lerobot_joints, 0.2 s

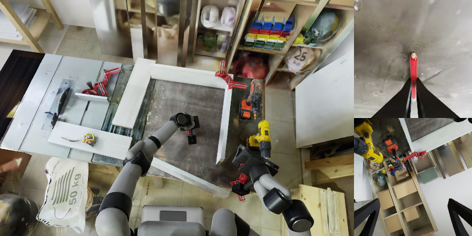R joints 42 70 126 -141 28 -40 -90, 276 -260 422, 79 -2 -61, 31 87 38, 89. L joints -47 -8 -50 -47 -78 -32 -62, 556 -66 11, 28 5 -96, -19 98 0, 6. Camera 43 -3 1172, 43 0 -90, 2 -100 2
{"right_j1.pos": 42.5, "right_j2.pos": 69.6, "right_j3.pos": 126.0, "right_j4.pos": -140.6, "right_j5.pos": 28.0, "right_j6.pos": -40.1, "right_j7.pos": -89.5, "right_grip.pos": 99, "left_j1.pos": -47.1, "left_j2.pos": -7.9, "left_j3.pos": -49.6, "left_j4.pos": -47.0, "left_j5.pos": -77.7, "left_j6.pos": -32.4, "left_j7.pos": -62.4, "left_grip.pos": 7}

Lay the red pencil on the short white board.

{"right_j1.pos": 42.5, "right_j2.pos": 69.6, "right_j3.pos": 126.0, "right_j4.pos": -140.6, "right_j5.pos": 28.0, "right_j6.pos": -40.1, "right_j7.pos": -89.5, "right_grip.pos": 99, "left_j1.pos": -50.3, "left_j2.pos": 0.2, "left_j3.pos": -53.1, "left_j4.pos": -58.7, "left_j5.pos": -66.4, "left_j6.pos": -31.3, "left_j7.pos": -69.0, "left_grip.pos": 0}
